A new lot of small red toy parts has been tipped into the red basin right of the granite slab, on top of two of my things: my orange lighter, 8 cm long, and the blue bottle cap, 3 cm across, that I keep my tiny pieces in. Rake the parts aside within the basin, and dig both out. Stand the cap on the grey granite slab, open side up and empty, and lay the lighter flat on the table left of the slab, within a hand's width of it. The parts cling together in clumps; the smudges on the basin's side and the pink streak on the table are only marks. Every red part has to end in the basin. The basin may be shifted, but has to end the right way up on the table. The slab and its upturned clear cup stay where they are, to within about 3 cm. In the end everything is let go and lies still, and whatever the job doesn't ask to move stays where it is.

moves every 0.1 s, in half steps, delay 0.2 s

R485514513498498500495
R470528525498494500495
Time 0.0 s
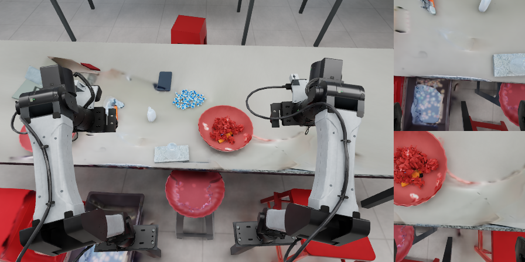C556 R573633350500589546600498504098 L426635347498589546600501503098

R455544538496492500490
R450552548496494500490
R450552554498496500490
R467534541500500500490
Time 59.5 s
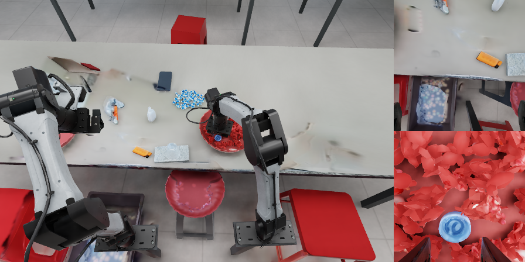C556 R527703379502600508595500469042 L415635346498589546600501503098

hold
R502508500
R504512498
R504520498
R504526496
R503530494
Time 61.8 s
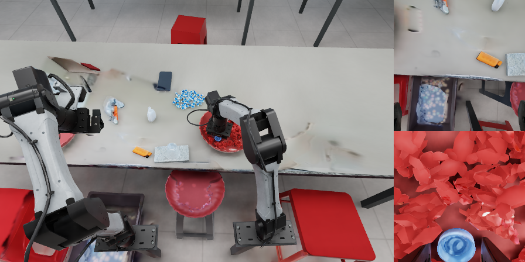C556 R527709380501600509595501468042 L415635346498589546600501503098

R499496492
R501496492
R501496492
R501496494
R501494494
R501496494
R501496494
R501496494
R503496494
R502496496
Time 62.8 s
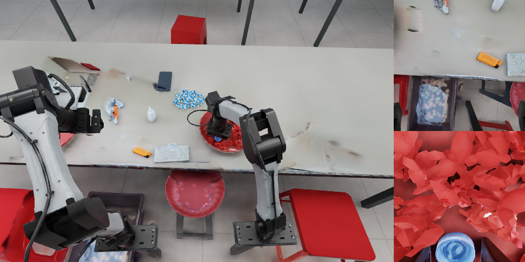C556 R527709380501600508595501468042 L415635346498589546600501503098

R502496498
R500496500
R500496502
R498496502
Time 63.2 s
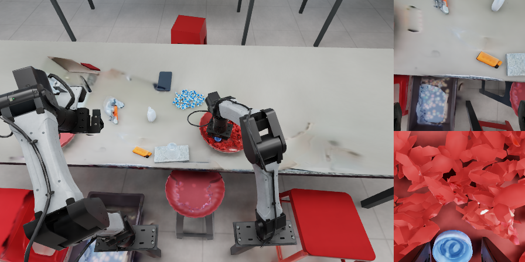C556 R528709379502600507595501468042 L415635346498589546600501503098

R498496502
R498496504
R498496504
R498496504
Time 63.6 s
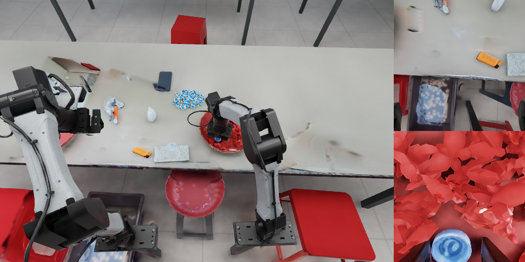C556 R528709379502600507595500468042 L415635346498589546600501503098

R498496504502500500495
R498496504502500500495
R499496506
R499496508
R499496508
R499496508
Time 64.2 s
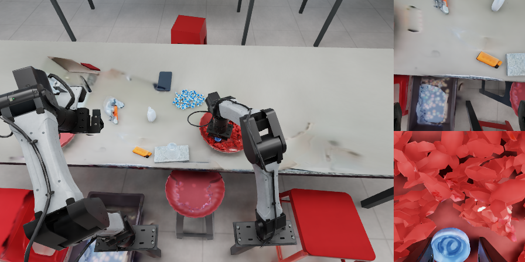C556 R528709379502600506595500468037 L415635346498589546600501503098

R499496508504500500495
R499496508504500500495
R499496508504500500494
R499496508
R499496508
R499496506
